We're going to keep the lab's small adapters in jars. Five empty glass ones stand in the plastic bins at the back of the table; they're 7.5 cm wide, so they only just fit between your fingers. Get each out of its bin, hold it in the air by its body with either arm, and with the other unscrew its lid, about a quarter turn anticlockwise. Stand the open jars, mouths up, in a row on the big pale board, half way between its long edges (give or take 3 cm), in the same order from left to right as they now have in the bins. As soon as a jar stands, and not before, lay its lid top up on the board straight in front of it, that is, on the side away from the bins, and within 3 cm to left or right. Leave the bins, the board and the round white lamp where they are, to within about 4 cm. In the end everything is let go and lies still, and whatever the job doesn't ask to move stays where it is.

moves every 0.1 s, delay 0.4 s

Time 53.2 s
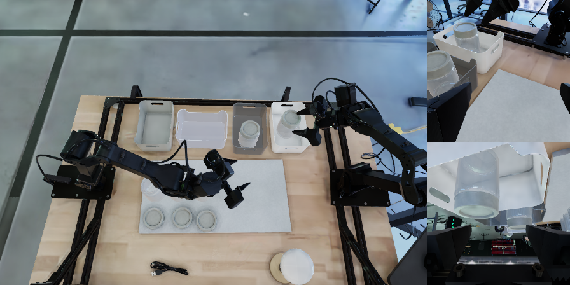C564 R576723378427563526465498406079 L526710327583537542545501411079

hold
hold
hold
R495505503
R491509504
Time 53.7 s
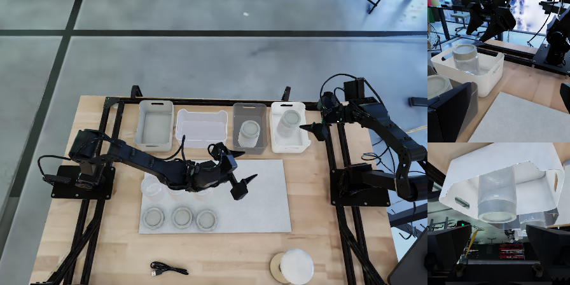C564 R583723382430565529461498408079 L531708332587527541542501409079

R484515506499500499500
R481519508
R482517507
R486514505
R490509503
R494507502
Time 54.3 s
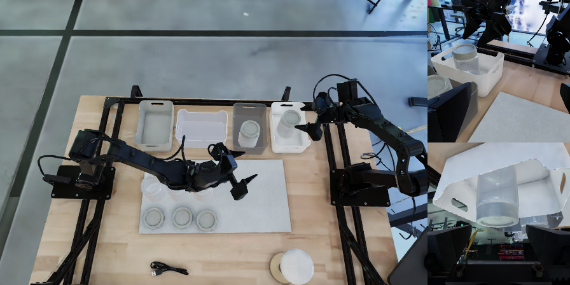C564 R578727384430565528461498408079 L531708332587527541542501409079

R497503501500501500480
R499502500500501500480
R499501500499500500487
R500501500500500500488
R500501500500500500488
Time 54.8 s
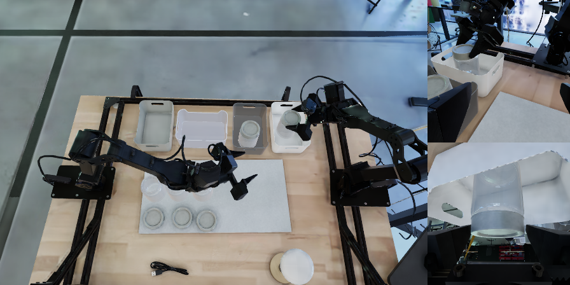C564 R573732387430566529461498408076 L531708332587527541542501409079

hold
hold
hold
hold
hold
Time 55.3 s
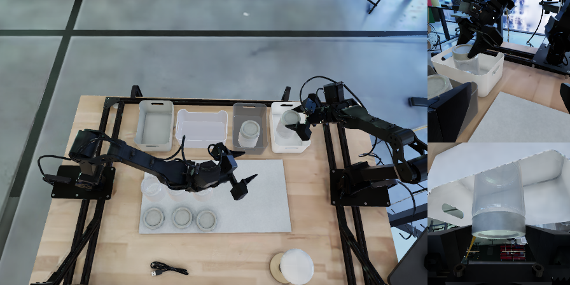C564 R572732387430565529460498408072 L531708332587527541542501409079

hold
R500495500
R500490499
R500477500
R500467500
R500455501
R500449500
R498455495
R497466491501502501490
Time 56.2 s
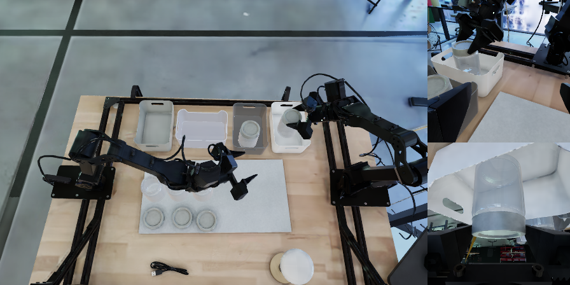C564 R573727386431566528460497408072 L531708332587527541542501409079

R493482478501504500490 L501502500
R489490467501507500490 L501502500500501500500
R486497455500508500490 L505504500500504501500
R485499450500510501490 L508507499500507502500
R485500448501511501490 L513510499499511502500
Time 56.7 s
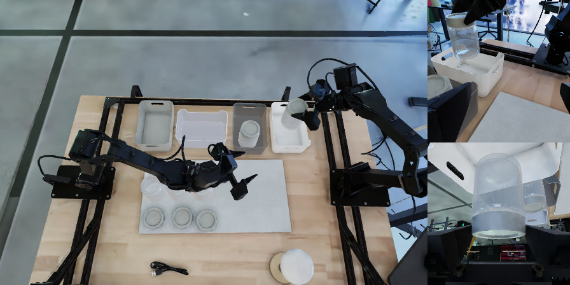C564 R572708383431566530459498409072 L531708332587527541542501409079

R485500448501511501490 L515512499500513502500
R484501447501511501490 L518515499500515502500
R484504445501511501490 L519516499500516503500
R486506452501510501490 L517515499500514503500
R488506460501509502490 L514513499500512502500
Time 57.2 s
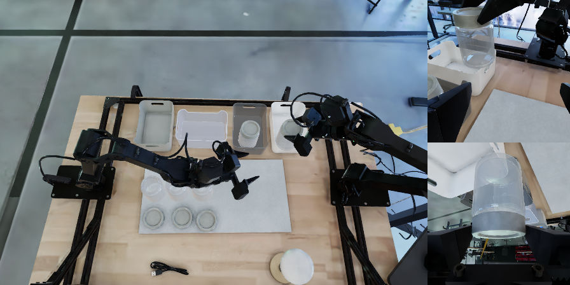C564 R564708360437567540446499416072 L534712332590530531532501405079

R492504475500506501490 L510508499501508501500
R494502484500503501490 L507505499501506501500
R497500494 L503501500
R499499498
R500498500
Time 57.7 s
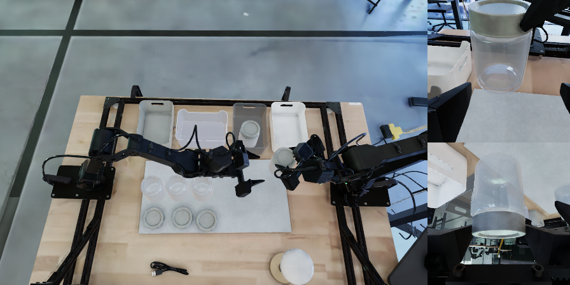C564 R556711337444565551433500426072 L542720331594534509510501400079

hold
hold
hold
hold
L505502500
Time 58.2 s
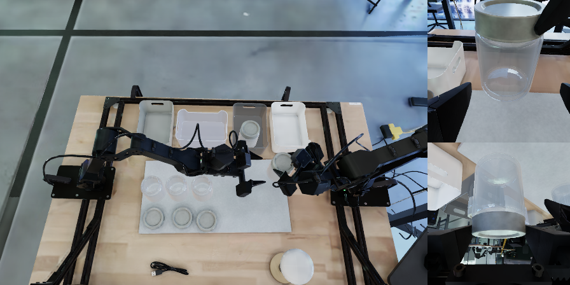C564 R555711334445565552432501427072 L543721331594535506506501400079

L509505502
L515510502
L520511502
L523508502
L524504502
L520501501
L514500501
L508501501
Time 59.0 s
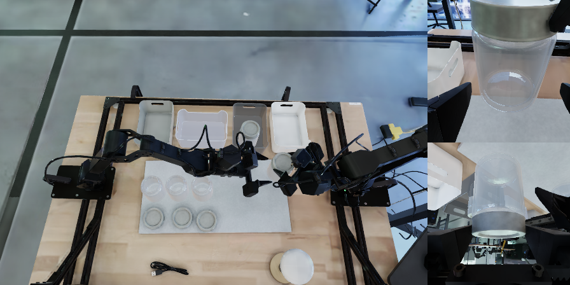C564 R555711334445565552432501427072 L550724332594534506506501400079

L506501500
L503502500500500500484
L501502499500500500484
L500501500500500500489
L500502500500500500489
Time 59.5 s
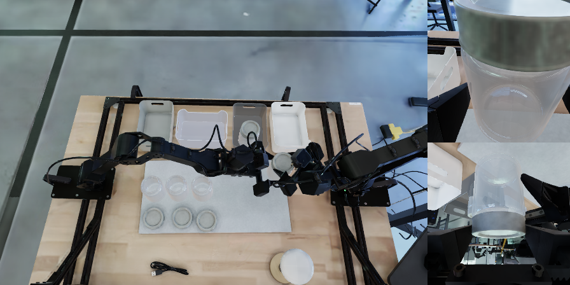C564 R555711334445565552432501427072 L557725332594534506506501400079

L500502500500500500489
hold
hold
hold
hold
R499500500500496500490 L500500500500504500490
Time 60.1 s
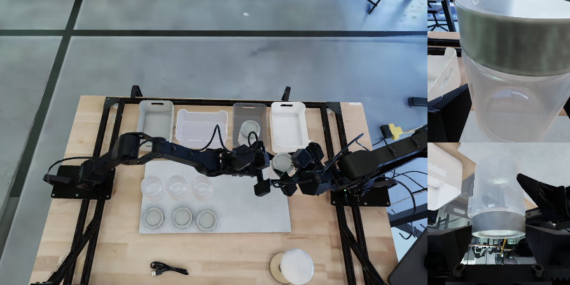C564 R555711334445565552432501427072 L558725333594534506506501400075

R499500500500492500490 L500500499500507500490
R499500499500484500490 L500501498501514500490
R499500497500477499490 L500499497501520500490
R499500498500473499490 L500500497501523500490
R499500498500473500490 L499500496502523500490
R499500498500473500490 L499500497502522500490
R500500497500473500490 L499500497502523500490
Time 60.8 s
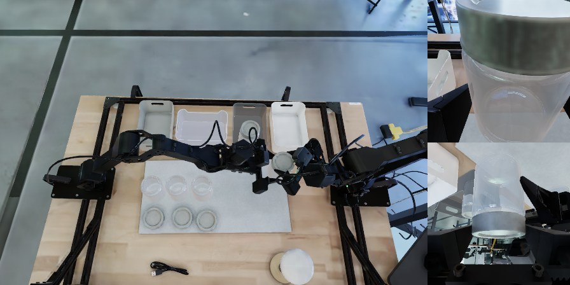C564 R555711334438565544443500418072 L558725333594534495494501400075

R501500497500472500490 L499500497501523500490
R500499497500472500490 L499501496501524501490
R500497498500480500490 L499501496501517500490
R501497499500488500490 L500498497501511499490
R501496499500495499490 L500501498500505499490
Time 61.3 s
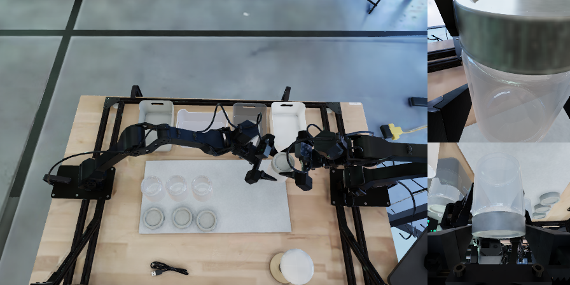C564 R554711333425566509486499401072 L558725332585534459456501410075

R500494500 L500503498
R500494500 L500503499
R500497500 L501502501
hold
L500497501
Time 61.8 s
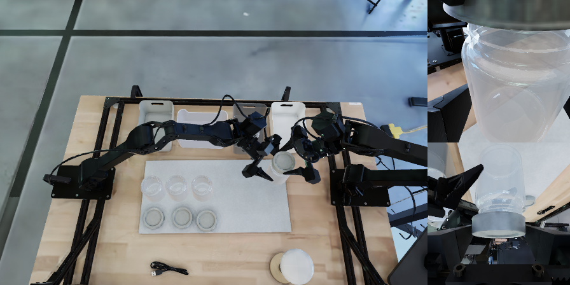C564 R554708332425565490512499401072 L557728331573535442437501422075

L500497500
R501502499 L500496500
L501496500
L501496500
L500497500
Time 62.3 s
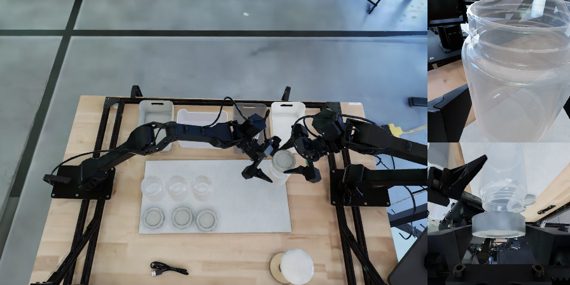C564 R554707333425566491512499401072 L557730330573535441437500422075

hold
hold
hold
hold
R503502492500503500490 L501499494500497500490
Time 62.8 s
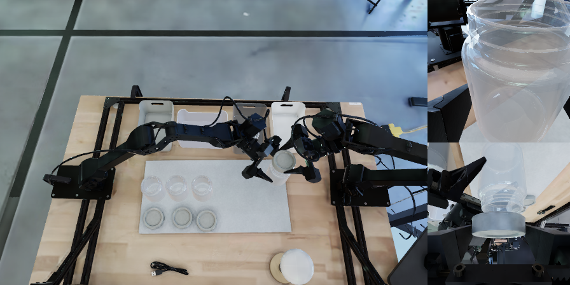C564 R554707333425566490512499401072 L557729330573534441437501422075

R506504483500505500490 L502502487500495500490
R511506469500510500490 L503505479499492500490
R515509459500513500490 L503509474499491500490
R517509455500514501490 L502518482499493500490
R517509457501515501490 L502524490500496500490
R516511457501514501490 L501527498
R515513458500513502490 L501528500
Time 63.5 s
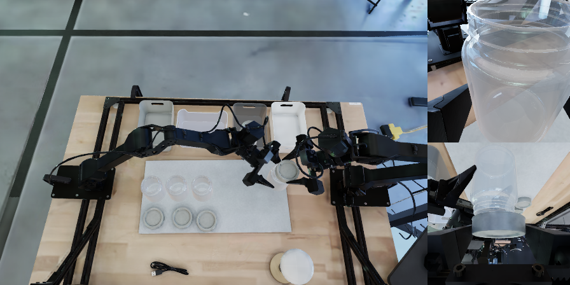C564 R557709323425566496504499400072 L558730325578534447444501417075

R508525469500509501490 L500521499
R502536481500506501490 L500515500
R497544492 L500510500
R494545496 L500506500
R494534500 L499505500500500500514
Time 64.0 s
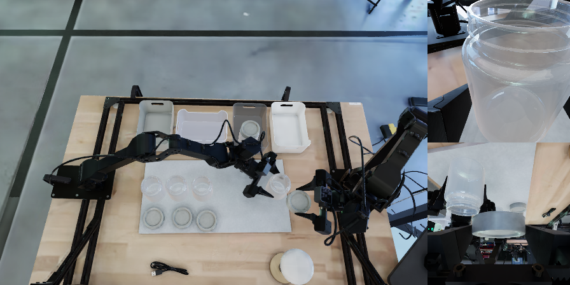C564 R564716302425565515480500402072 L558741321580535452448501415075

R496523500 L499504500500500500506
R498510499 L499504500500500501505
R499503499 L499503500
L500503500
L500502500
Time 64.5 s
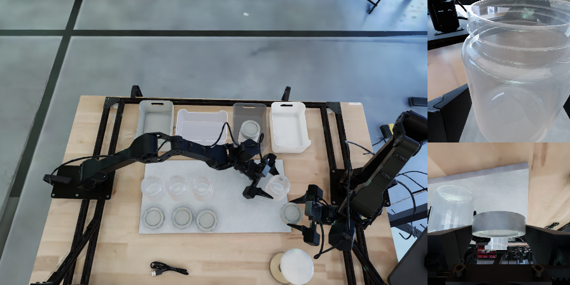C564 R562735298426565518477500403072 L558743321581533452448502415077

hold
L499502500
hold
hold
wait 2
R497506500 L500494500
